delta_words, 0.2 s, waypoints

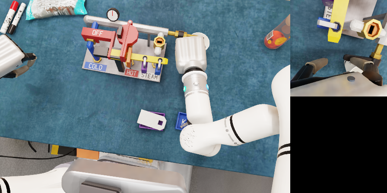R 107 620 266, -10 98 17, -7 -18 98, 44, tips -4 66 126, -3 131 133, -9 86 77, -27 85 72, -46 91 69. L -338 565 217, 15 98 14, 70 -20 68, 0, tips -2 85 129, 0 111 136, 10 86 85, 28 87 81, 46 93 78. Camera 755, -1 97 22, 100 1 0

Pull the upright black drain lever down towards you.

R right 3 up 7 near 3 tipnear 1 open 6t500500500i500500500 L right 19 down 9 near 7 cw 1 open 40t500492503i500506503
